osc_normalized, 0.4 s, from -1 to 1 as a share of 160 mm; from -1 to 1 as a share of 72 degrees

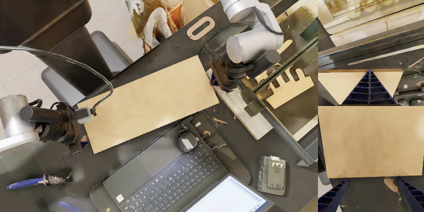R 201 -161 17, 11 29 -95, 94 -34 0, 103. L 390 283 50, -4 -12 -99, 94 -34 0, 0. Camera 452 -25 863, -15 14 -98, 66 75 0

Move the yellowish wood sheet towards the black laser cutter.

[0.016, 0.116, -0.002, 0.002, 0.004, -0.004, -1.00, 0.033, 0.104, -0.011, 0.001, 0.002, 0.002, 1.00]
